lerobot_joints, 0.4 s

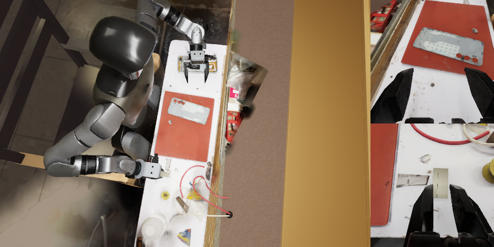R joints 39 -51 7 -37 44 17 -12, 155 -200 21, 69 14 -71, 18 -98 -2, 18. L joints 25 67 3 -9 -34 -13 -57, 164 172 74, 29 -79 -53, -94 -35 1, 62. Camera 268 -267 1024, -9 26 -96, 94 33 0
{"right_j1.pos": 39.5, "right_j2.pos": -50.8, "right_j3.pos": 6.9, "right_j4.pos": -36.6, "right_j5.pos": 43.9, "right_j6.pos": 17.2, "right_j7.pos": -11.9, "right_grip.pos": 22, "left_j1.pos": 24.9, "left_j2.pos": 67.1, "left_j3.pos": 2.8, "left_j4.pos": -9.4, "left_j5.pos": -33.8, "left_j6.pos": -12.6, "left_j7.pos": -57.2, "left_grip.pos": 76}

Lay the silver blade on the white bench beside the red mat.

{"right_j1.pos": 40.4, "right_j2.pos": -51.1, "right_j3.pos": 6.2, "right_j4.pos": -36.0, "right_j5.pos": 43.6, "right_j6.pos": 17.1, "right_j7.pos": -11.8, "right_grip.pos": 0, "left_j1.pos": 24.9, "left_j2.pos": 67.1, "left_j3.pos": 2.8, "left_j4.pos": -9.4, "left_j5.pos": -33.8, "left_j6.pos": -12.6, "left_j7.pos": -57.2, "left_grip.pos": 77}
